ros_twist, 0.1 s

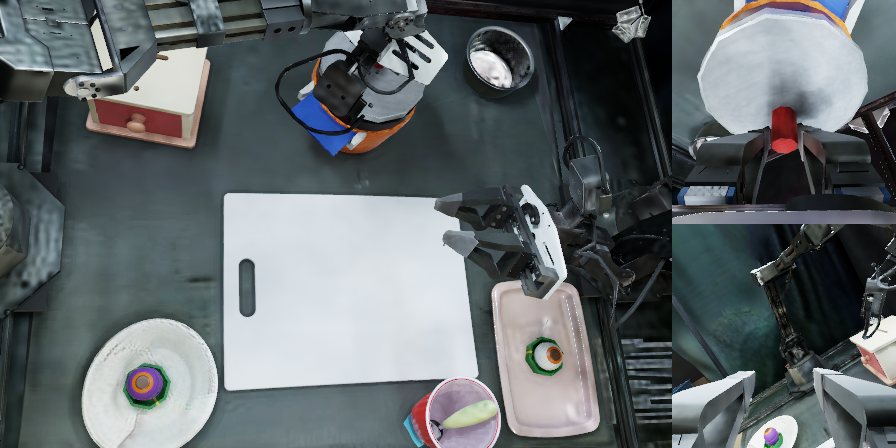R -51 -64 262, 21 97 12, 85 -12 -51, 44. L 211 -42 183, 32 -25 -91, 61 79 0, 19. Camera -249 213 854, 30 -24 -92, -7 -97 23

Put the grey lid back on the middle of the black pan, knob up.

right_twist: {linear: {x: 0.000, y: 0.000, z: 0.000}, angular: {x: 0.00, y: 0.00, z: 0.00}}
right_gripper: {position: 0.045}
left_twist: {linear: {x: -0.003, y: -0.007, z: -0.047}, angular: {x: 0.00, y: 0.00, z: 0.00}}
left_gripper: {position: 0.005}
